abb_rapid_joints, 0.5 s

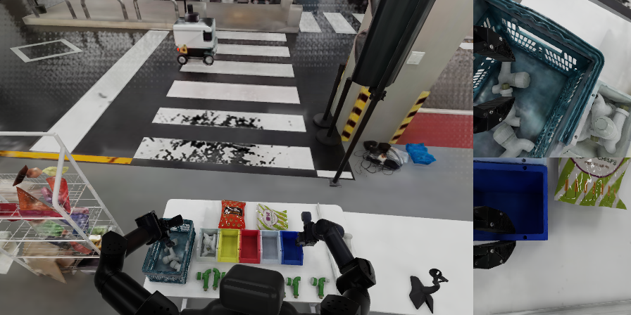R joints -46 -37 43 -62 -87 67 -34, 496 -325 67, 18 0 -98, -2 -100 0, 10. L joints -86 60 -118 -79 41 28 -31, 489 422 107, 20 -9 -98, -89 -44 -14, 61. Camera -100 46 1386, 70 1 -72, 3 -100 1
T_ROB_R: MoveAbsJ [-45.9,-37.4,42.9,-62.1,-86.8,67.1,-34.4], vmax, fine, tool0;
T_ROB_R: g_MoveTo 10.2;
T_ROB_L: MoveAbsJ [-85.8,60.0,-117.8,-78.9,41.3,28.2,-31.4], vmax, fine, tool0;
T_ROB_L: g_MoveTo 61.0;

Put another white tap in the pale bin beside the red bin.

T_ROB_R: g_MoveTo 0.0;
T_ROB_L: MoveAbsJ [-76.4,49.7,-116.7,-64.4,43.1,24.2,-27.7], vmax, fine, tool0;
T_ROB_L: g_MoveTo 60.2;
